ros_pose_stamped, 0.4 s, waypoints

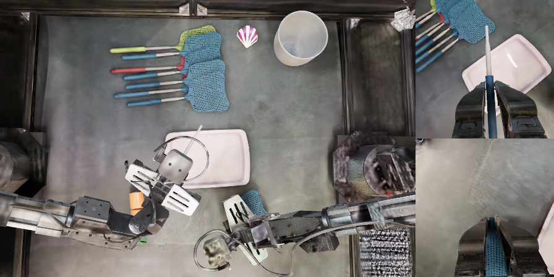R -142 -90 50, -14 32 -94, 90 43 1, 8. L 14 27 145, 55 -33 -77, -51 -86 1, 11. Camera 0 -9 854, 10 -4 -99, 1 -100 4
right_pose: {position: {x: -0.1423, y: -0.0899, z: 0.0496}, orientation: {x: -0.525, y: -0.832, z: -0.099, w: 0.148}}
right_gripper: {position: 0.0079}
left_pose: {position: {x: 0.0138, y: 0.0266, z: 0.1450}, orientation: {x: 0.907, y: -0.247, z: 0.327, w: 0.094}}
left_gripper: {position: 0.0112}

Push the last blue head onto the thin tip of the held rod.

right_pose: {position: {x: 0.0073, y: -0.1163, z: 0.1156}, orientation: {x: -0.386, y: -0.873, z: -0.118, w: 0.274}}
right_gripper: {position: 0.0000}
left_pose: {position: {x: 0.0136, y: 0.0183, z: 0.1463}, orientation: {x: 0.907, y: -0.247, z: 0.328, w: 0.093}}
left_gripper: {position: 0.0000}
